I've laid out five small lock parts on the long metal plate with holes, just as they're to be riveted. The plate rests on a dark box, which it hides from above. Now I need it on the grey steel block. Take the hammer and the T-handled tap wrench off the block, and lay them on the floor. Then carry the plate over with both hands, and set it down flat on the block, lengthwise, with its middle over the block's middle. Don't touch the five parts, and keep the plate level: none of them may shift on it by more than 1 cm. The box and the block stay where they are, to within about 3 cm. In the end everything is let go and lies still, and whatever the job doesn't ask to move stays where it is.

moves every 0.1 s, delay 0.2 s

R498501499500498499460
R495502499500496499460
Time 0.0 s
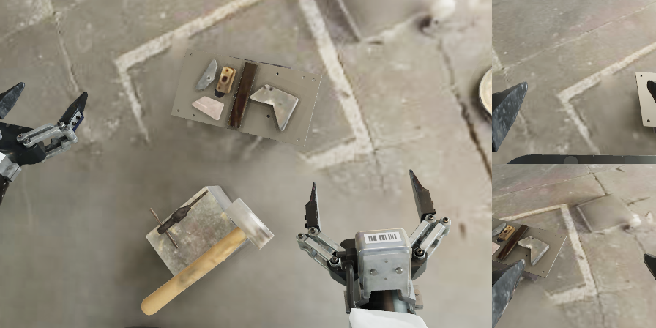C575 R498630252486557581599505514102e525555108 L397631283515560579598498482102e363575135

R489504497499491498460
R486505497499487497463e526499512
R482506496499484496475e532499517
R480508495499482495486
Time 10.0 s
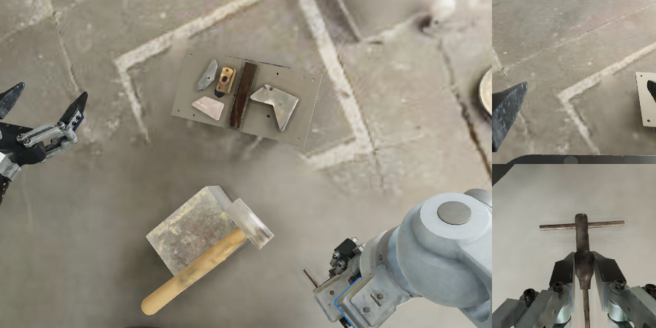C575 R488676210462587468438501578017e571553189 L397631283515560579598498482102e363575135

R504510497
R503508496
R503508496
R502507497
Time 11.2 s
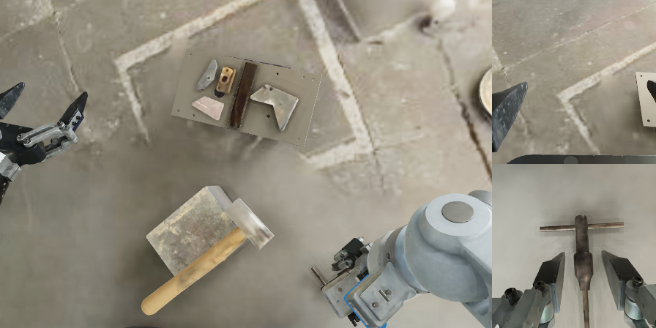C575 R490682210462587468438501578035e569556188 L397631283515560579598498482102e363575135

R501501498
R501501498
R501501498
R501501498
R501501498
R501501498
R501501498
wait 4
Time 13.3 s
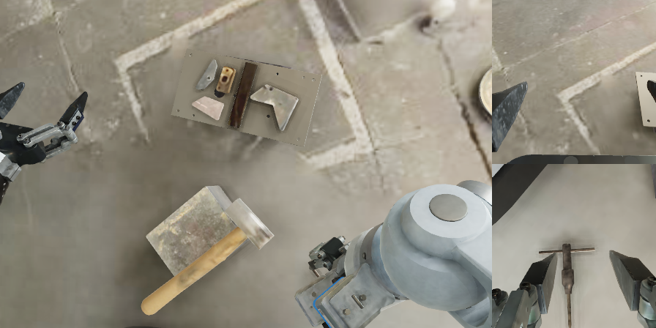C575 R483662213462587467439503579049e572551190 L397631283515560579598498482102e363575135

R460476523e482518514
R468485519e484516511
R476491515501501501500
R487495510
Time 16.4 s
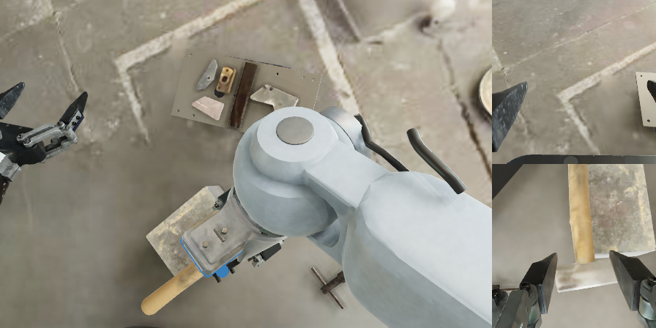C575 R454654227461587469439501579049e557563204 L397631283515560579598498482102e363575135

R485524486
R490522489
R492519491
R496513495
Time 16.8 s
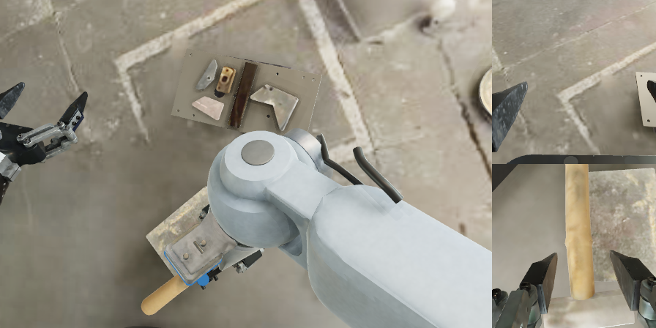C575 R447661223462587468437501578049e551568204 L397631283515560579598498482102e363575135

R497508496
R499503499500499500460
R499501499500499500460
R500500500500500500461
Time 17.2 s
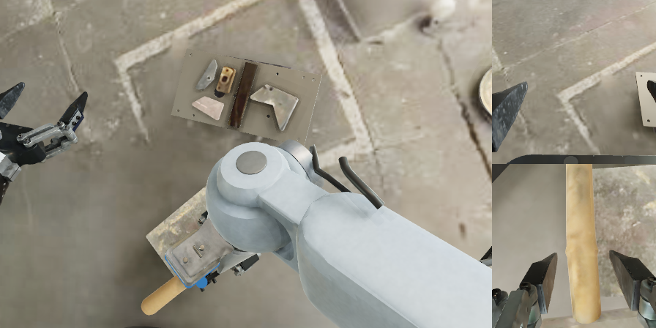C575 R445666221462587468437501578044e549570204 L397631283515560579598498482102e363575135

R500500501500500500471
R500500501500500500471
R500500501500500500471
R500496501
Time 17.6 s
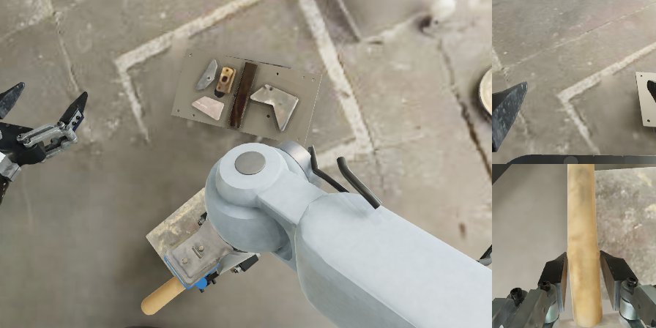C575 R445666221462586467436501577030e549570204 L397631283515560579598498482102e363575135

R500492501
R499483501
R497476502
R496477502
R497483502
R498490501
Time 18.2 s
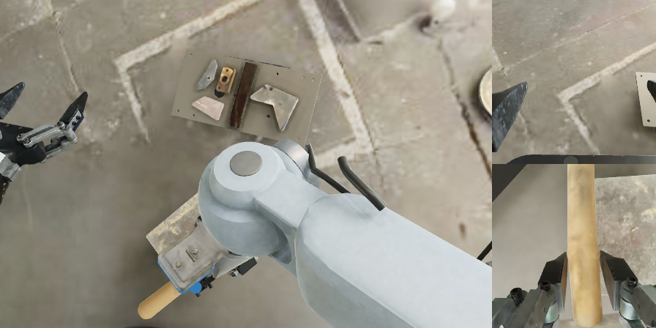C575 R446661220463587467437502577030e550569204 L397631283515560579598498482102e363575135

R498494501
R498496501
R498496501
R498497501
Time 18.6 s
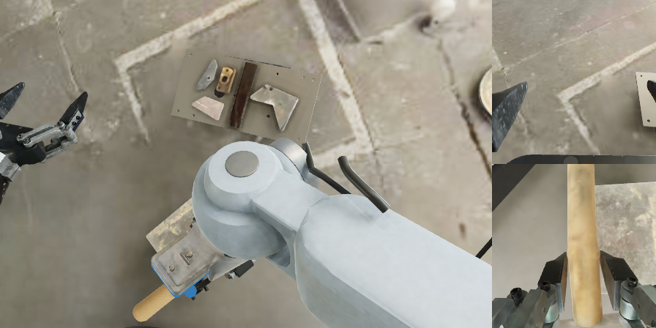C575 R446658220463587467436502577030e551568204 L397631283515560579598498482102e363575135

R498497501
R499498501
R499498501
R499498501
R499498501
hold
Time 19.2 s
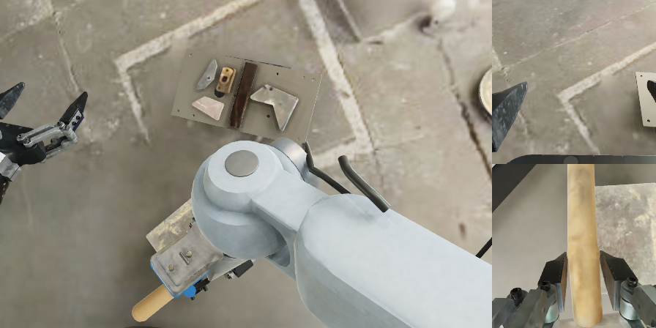C575 R446658221462587467436502577030e551568204 L397631283515560579598498482102e363575135

hold
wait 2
R506500502
R512500505
R524501512
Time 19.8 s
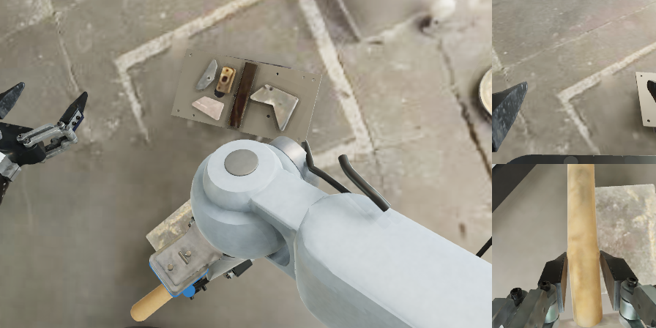C575 R446657221462586467436501577030e552567204 L397631283515560579598498482102e363575135

R531502516
R528503515
R527503514
R529503513
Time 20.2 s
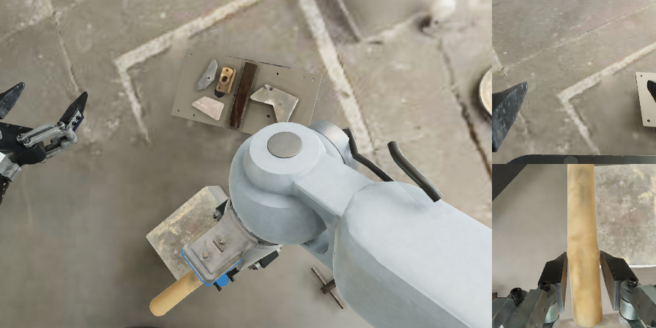C575 R455657225462586467436501577030e556564203 L397631283515560579598498482102e363575135

R534505516
R532509516
R531513516
R529515514
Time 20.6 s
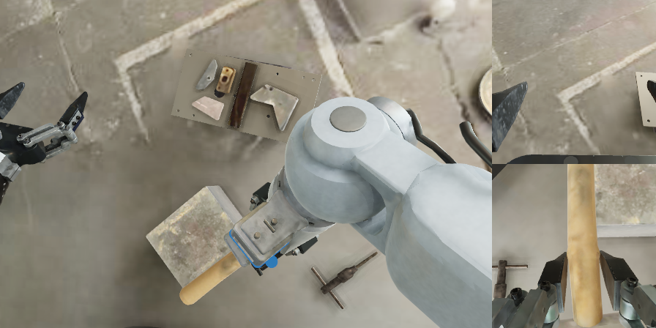C575 R465658229462586467436501577030e561560202 L397631283515560579598498482102e363575135

R527520514
R525524513
R525526512
R521524510
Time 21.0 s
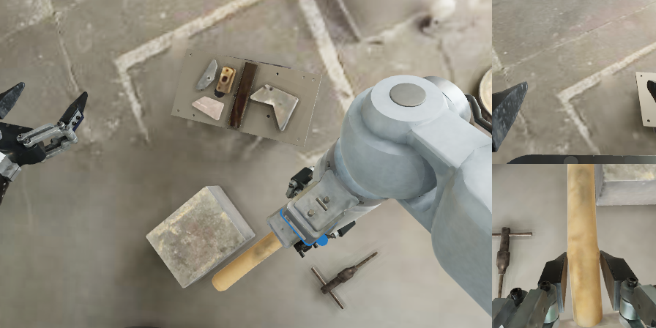C575 R477665234462586467436501577030e562558202 L397631283515560579598498482102e363575135

R517521508
R514518506
R512516505
R508511503
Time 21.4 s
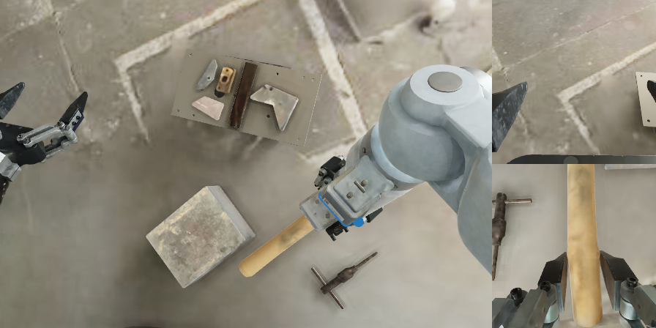C575 R485673237462586467436501577030e561559202 L397631283515560579598498482102e363575135

R505509503
R504509502
R504510502
R504509501
